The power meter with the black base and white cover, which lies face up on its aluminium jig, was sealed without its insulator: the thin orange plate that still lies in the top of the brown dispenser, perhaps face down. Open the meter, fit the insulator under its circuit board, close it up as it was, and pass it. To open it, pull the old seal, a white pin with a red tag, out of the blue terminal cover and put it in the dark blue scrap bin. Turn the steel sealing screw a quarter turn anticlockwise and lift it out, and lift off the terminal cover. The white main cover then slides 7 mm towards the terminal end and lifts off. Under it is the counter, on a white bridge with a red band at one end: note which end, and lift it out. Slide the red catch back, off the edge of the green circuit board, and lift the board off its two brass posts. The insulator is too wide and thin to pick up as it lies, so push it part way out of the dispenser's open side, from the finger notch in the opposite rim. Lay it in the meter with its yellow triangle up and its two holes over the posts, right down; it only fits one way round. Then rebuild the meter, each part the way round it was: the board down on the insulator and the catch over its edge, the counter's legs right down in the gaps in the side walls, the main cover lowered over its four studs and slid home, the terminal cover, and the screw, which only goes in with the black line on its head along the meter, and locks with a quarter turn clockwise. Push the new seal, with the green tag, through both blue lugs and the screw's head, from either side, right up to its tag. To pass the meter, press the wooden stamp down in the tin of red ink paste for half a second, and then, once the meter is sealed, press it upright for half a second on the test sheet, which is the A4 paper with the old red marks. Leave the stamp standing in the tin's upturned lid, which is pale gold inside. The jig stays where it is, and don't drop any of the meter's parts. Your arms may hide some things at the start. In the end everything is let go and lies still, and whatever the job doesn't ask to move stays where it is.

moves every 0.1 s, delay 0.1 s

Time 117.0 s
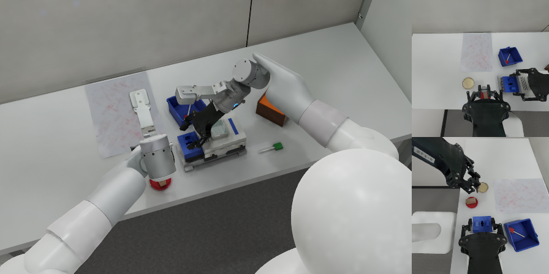C557 R490751406437574476465501594058e590700366 L466740395477575562594500535018e436680291

R503501503
R502500502
R501500502
hold
hold
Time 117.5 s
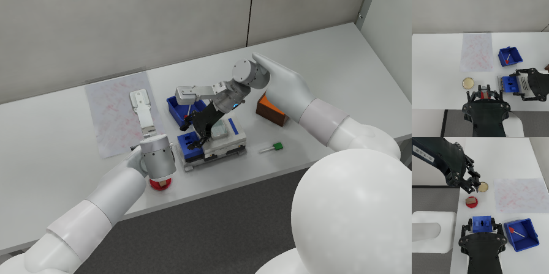C557 R491752407437574477465500594058e591699366 L466741395477575562594500535018e436679291

hold
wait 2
R500505500
R500509500
R500511500
R500510500
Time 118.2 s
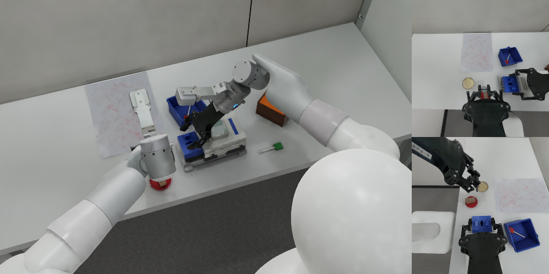C557 R491754407437574477465500594058e590699366 L466740395477575562594500535018e436679291

R500510500
R501510500e496495500
R501509500e497494501
R504508504
R502504503500500499460
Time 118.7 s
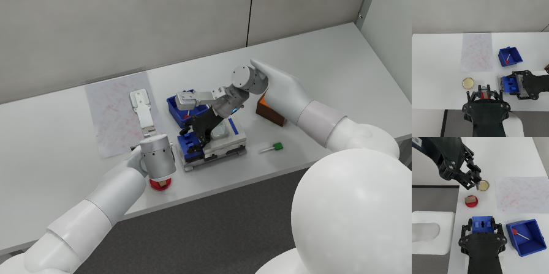C557 R491758407437574476465500594058e589699366 L467740395477575562594500535018e436679291

R500501501500500499460
R499499500500500500460
R500500500500500500460
R500500500500500500460
R500500500500500500460
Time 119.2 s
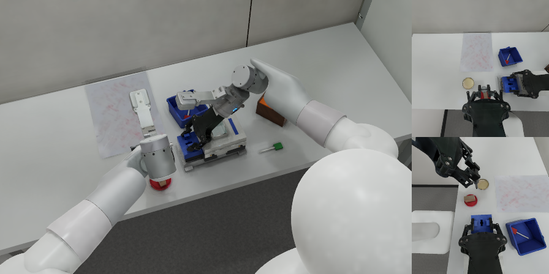C557 R491758407438575476465500594044e589698366 L467740395477575562594500535018e436679291

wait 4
R499489500
R497479500
R497471500
R498471500
R510472505
